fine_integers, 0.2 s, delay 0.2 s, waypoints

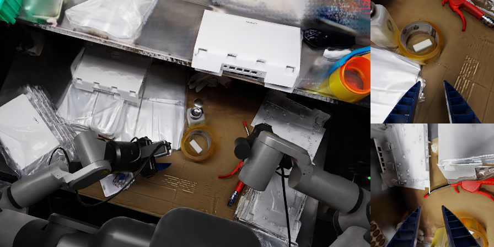R 397 -135 129, 39 -8 -92, -90 20 -39, 37. L 277 121 59, 27 -59 -76, -87 -49 6, 41. Camera 135 14 1062, 26 7 -96, 27 -96 0
39651,-13549,12892,-17814,22207,-4497,3750,27711,12060,5898,22784,-13034,7894,4110

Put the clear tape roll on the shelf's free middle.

39735,-13537,12928,-17835,22191,-4516,3815,30056,5445,6898,22378,-13847,7836,4010
